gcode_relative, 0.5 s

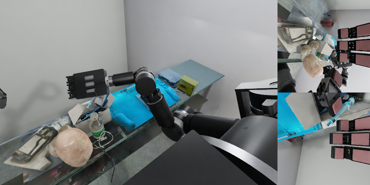R 629 -123 133, -1 50 -87, 96 24 12, 17, tips -22 94 157, -26 115 144, -41 127 114, -37 146 89. L 588 174 282, -59 -78 19, -74 62 26, 40, tips -21 -99 156, -32 -139 155, -37 -159 131, -36 -177 103. Base. Head -36 41. Camera 96 -37 595, 61 -43 -66, -58 -82 0

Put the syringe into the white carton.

T1 G91 G1 X-0.8 Y2.3 Z-8.7 A0.0 B0.0 C0.0 S15.6
T2 G91 G1 X0.0 Y0.0 Z0.0 A0.0 B0.0 C0.0 S39.3
